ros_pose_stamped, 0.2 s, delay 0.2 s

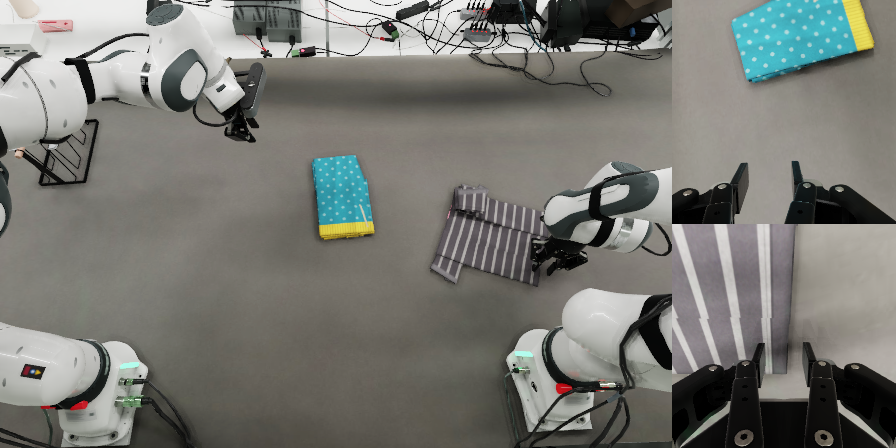R 225 -567 24, -29 11 -95, -33 -94 -1, 36. L 548 180 205, -1 -25 -97, -98 17 -4, 40. Camera -66 -7 1043, 39 -2 -92, -3 -100 1
right_pose: {position: {x: 0.2249, y: -0.5672, z: 0.0243}, orientation: {x: -0.974, y: 0.165, z: 0.155, w: 0.030}}
right_gripper: {position: 0.0359}
left_pose: {position: {x: 0.5476, y: 0.1800, z: 0.2045}, orientation: {x: 0.636, y: -0.761, z: 0.094, w: 0.084}}
left_gripper: {position: 0.0397}

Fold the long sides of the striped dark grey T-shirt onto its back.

right_pose: {position: {x: 0.2283, y: -0.5645, z: 0.0166}, orientation: {x: -0.970, y: 0.176, z: 0.164, w: 0.031}}
right_gripper: {position: 0.0000}
left_pose: {position: {x: 0.5486, y: 0.1800, z: 0.2049}, orientation: {x: 0.637, y: -0.761, z: 0.095, w: 0.083}}
left_gripper: {position: 0.0392}
